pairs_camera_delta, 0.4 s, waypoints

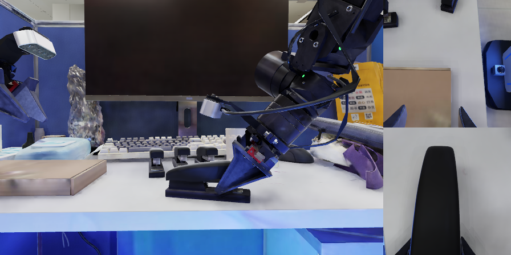R 48 82 367, -65 74 17, 22 -3 97, 39. L -247 -16 389, 70 71 3, 3 2 -100, 46. Camera 117, 0 -100 -4

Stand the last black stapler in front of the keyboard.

R: position x=+2 y=+4 z=+0 rotation rx=-0.4 ry=+0.3 rz=-0.7 grip=-39 | L: position x=+0 y=+0 z=+0 rotation rx=+0.0 ry=+0.2 rz=+0.2 grip=+1
